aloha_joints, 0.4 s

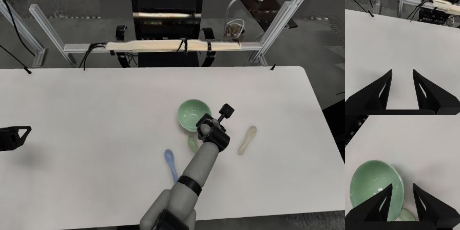R joints -12 -4 40 -70 6 49 0, 567 -395 62, 53 -14 -84, -60 -76 -25, 49. L joints 16 19 18 -125 21 66 -12, 517 299 165, 67 -12 -73, 1 -99 17, 49. Torso joints 720. Base. Camera 309 -204 772, 39 -5 -92, -3 -100 4
[0.274, 0.339, 0.317, -2.181, 0.366, 1.160, -0.208, 0.55, -0.217, -0.070, 0.704, -1.221, 0.102, 0.863, -0.008, 0.55, 0.720, 0.000, 0.000, 0.000]

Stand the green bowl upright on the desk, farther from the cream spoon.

[0.274, 0.339, 0.317, -2.181, 0.366, 1.160, -0.208, 0.55, -0.225, -0.065, 0.704, -1.201, 0.102, 0.850, -0.008, 0.55, 0.720, 0.000, 0.000, 0.000]
